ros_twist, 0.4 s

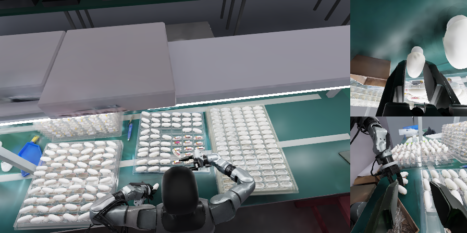R 241 -18 169, -6 100 -5, 99 5 -16, 43. L 168 144 30, 28 -34 -90, 67 74 -7, 22. Camera -89 20 1079, 57 -3 -82, -9 -100 -3

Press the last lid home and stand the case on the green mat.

right_twist: {linear: {x: 0.000, y: 0.000, z: 0.000}, angular: {x: 0.00, y: 0.00, z: 0.00}}
right_gripper: {position: 0.043}
left_twist: {linear: {x: 0.000, y: -0.004, z: 0.000}, angular: {x: -0.02, y: 0.00, z: -0.01}}
left_gripper: {position: 0.036}
